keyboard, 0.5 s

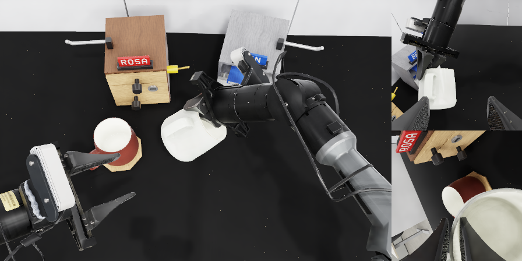R -3 666 336, -66 69 30, 58 72 -37, 9. L -109 555 170, 80 39 45, 41 20 -89, 53. Camera 884, 0 92 40, 100 0 0

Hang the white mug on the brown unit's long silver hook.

R> a1 f1 w1 x9 L> d20 f32 w46 k3 e1 j1 x12
